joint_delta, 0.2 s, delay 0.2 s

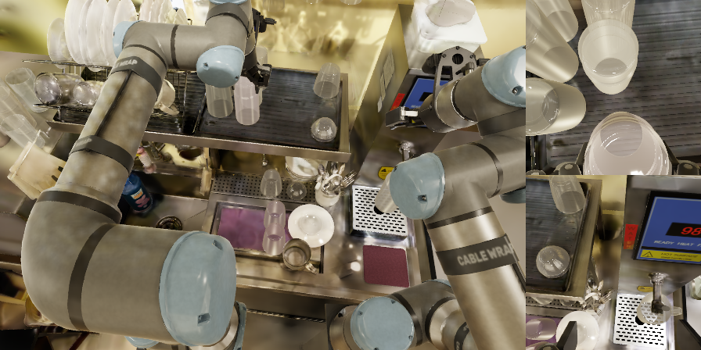R joints -71 -53 -111 -77 81 16, 376 -306 552, 49 0 -87, 0 -100 0, 88. L joints -94 -89 -89 -77 88 7, 541 69 493, 25 -5 -97, -20 -98 0, 61. Camera -100 5 1090, 53 1 -85, 4 -100 1

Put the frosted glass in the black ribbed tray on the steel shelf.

L501497494508500499459
